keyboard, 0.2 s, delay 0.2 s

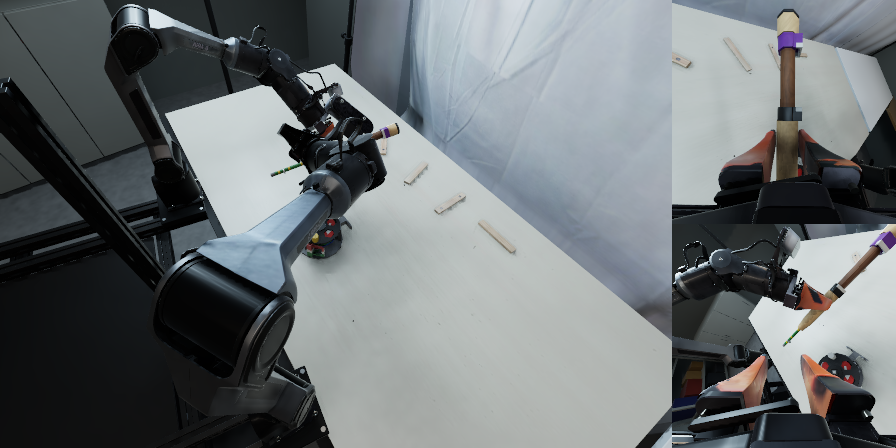R -45 415 482, -36 57 74, 76 63 -12, 39. L 8 513 623, 63 69 -35, 10 -53 -84, 26. Camera 688, 1 79 61, 100 -1 0

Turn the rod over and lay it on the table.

R> a2 f15 s2 k1 q6 l5 x1 L> a9 f21 w11 i6 e5 j1 x26
